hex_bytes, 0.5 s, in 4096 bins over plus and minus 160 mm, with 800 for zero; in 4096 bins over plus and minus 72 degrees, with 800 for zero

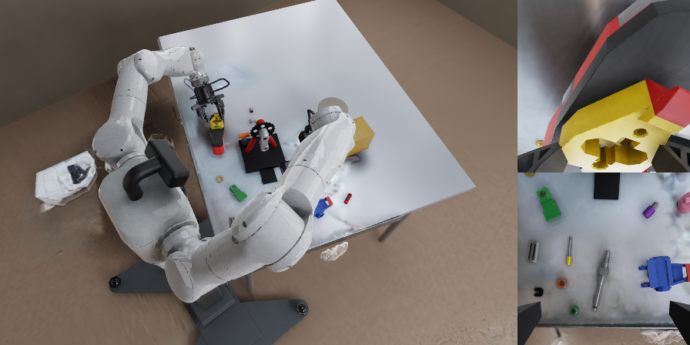R 127 865 498, -17 98 14, 95 12 30, 89. L -183 1124 907, 31 76 -57, 80 11 59, 60. Camera 1199, 0 86 51, 100 0 0

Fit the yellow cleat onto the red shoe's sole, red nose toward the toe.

80080080080080080002381C7F9832800800800C60
